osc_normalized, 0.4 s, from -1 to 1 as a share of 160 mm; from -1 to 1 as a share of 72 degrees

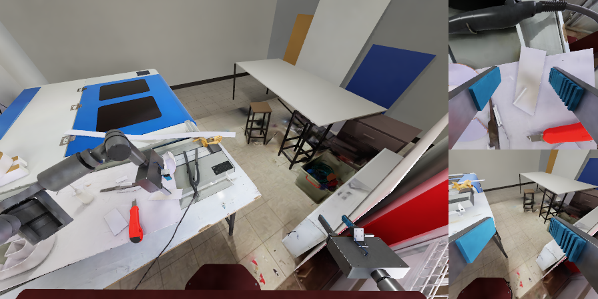R 267 -383 104, 93 1 -38, 0 -100 -1, 74. L 426 245 62, 6 -27 -96, -98 -20 -1, 66. Base. Camera 59 0 648, 71 0 -70, 0 -100 1

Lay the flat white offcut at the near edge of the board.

[0.000, 0.000, 0.000, 0.000, 0.000, 0.000, -1.00, -0.037, 0.072, 0.003, 0.007, 0.005, -0.091, -0.77, 0.000, 0.000, 0.000]
